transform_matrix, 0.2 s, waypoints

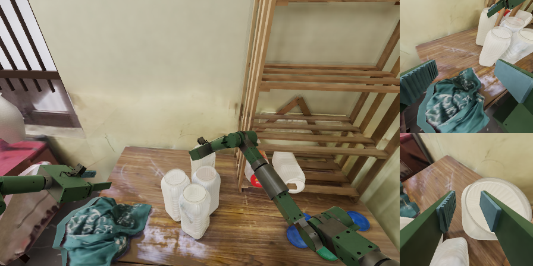R 824 17 237, 59 46 -66, 61 -79 0, 37. L 589 351 309, 64 -45 -62, -58 -82 1, 86. Base. Camera 133 1 806, 83 0 -56, 0 -100 -1
right matrix: 0.528 0.607 0.594 0.824 0.401 -0.795 0.456 0.017 0.749 -0.003 -0.663 0.237; gripper: 0.037
left matrix: 0.509 -0.576 0.639 0.589 -0.354 -0.817 -0.455 0.351 0.784 0.005 -0.620 0.309; gripper: 0.086
base: 0.000 0.000 0.000

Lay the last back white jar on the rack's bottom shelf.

right matrix: 0.529 0.608 0.592 0.824 0.401 -0.794 0.456 0.016 0.748 -0.004 -0.664 0.238; gripper: 0.000
left matrix: 0.511 -0.577 0.638 0.589 -0.354 -0.817 -0.456 0.351 0.784 0.007 -0.621 0.308
